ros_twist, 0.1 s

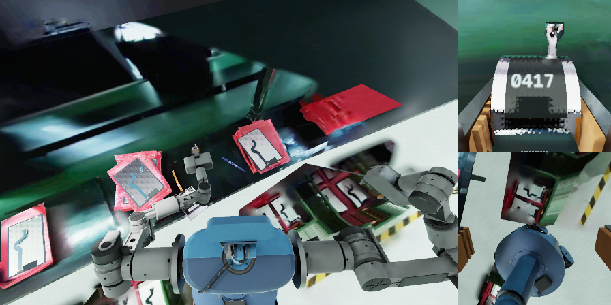R 213 -489 374, 26 2 -96, -67 -72 -19, 68. L 593 191 39, 90 21 -38, 23 -97 0, 31. Camera -81 23 1202, 49 -1 -87, -4 -100 -1

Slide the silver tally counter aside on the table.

right_twist: {linear: {x: 0.000, y: 0.000, z: 0.000}, angular: {x: 0.00, y: 0.00, z: 0.00}}
right_gripper: {position: 0.068}
left_twist: {linear: {x: 0.024, y: 0.003, z: 0.002}, angular: {x: -0.02, y: -0.01, z: 0.01}}
left_gripper: {position: 0.021}
